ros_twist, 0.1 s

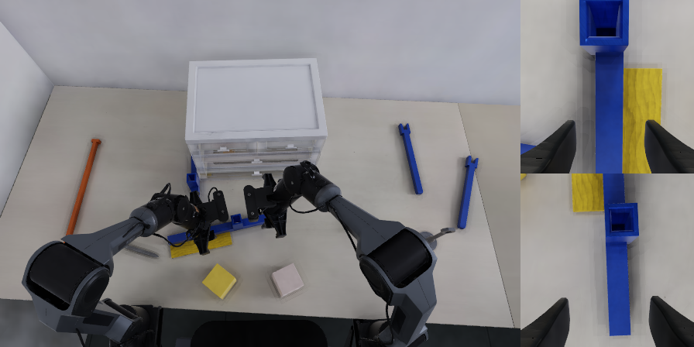R 275 -1 91, -9 35 -93, 97 25 0, 55. L 243 141 53, 8 -24 -97, -96 -29 -1, 47. Camera 10 -6 937, 41 2 -91, 5 -100 0

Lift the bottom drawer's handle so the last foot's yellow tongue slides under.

right_twist: {linear: {x: 0.005, y: 0.011, z: -0.004}, angular: {x: 0.00, y: 0.00, z: 0.00}}
right_gripper: {position: 0.055}
left_twist: {linear: {x: -0.011, y: 0.061, z: 0.035}, angular: {x: 0.00, y: 0.00, z: 0.00}}
left_gripper: {position: 0.048}
